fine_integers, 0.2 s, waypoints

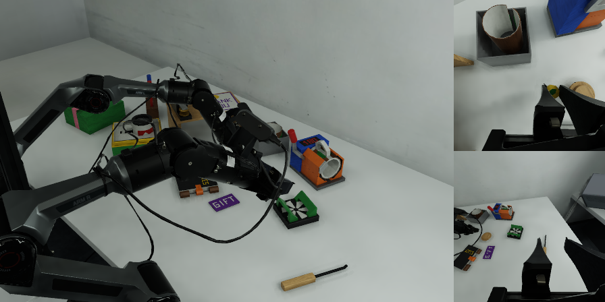R 243 -360 265, 81 -20 -55, -23 -97 1, 46. L 498 -34 50, 39 -25 -89, -52 -85 1, 25. Camera -274 -748 738, 60 59 -54, 70 -71 -1
24336,-35984,26463,26514,-3000,14197,4580,49825,-3383,5028,28161,-7953,6885,2542

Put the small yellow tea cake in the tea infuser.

24334,-35986,26470,26501,-3010,14214,4706,47520,2049,5476,28854,-5854,5771,2084
